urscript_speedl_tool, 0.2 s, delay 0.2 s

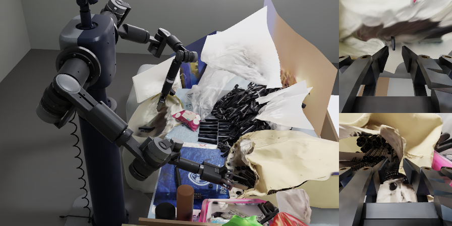R 317 1206 1229, 94 32 -10, -11 0 -99, 34. L -55 1208 1842, -32 94 9, -12 5 -99, 30. Camera 1273, 0 56 83, 100 0 0

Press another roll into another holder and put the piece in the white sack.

speedl(in_tool([0.000, 0.000, 0.000, 0.00, 0.00, 0.00]), a=5) # right
rq_move(133) # right
speedl(in_tool([0.187, 0.124, -0.146, -0.04, 0.31, 0.06]), a=5) # left
rq_move(141) # left
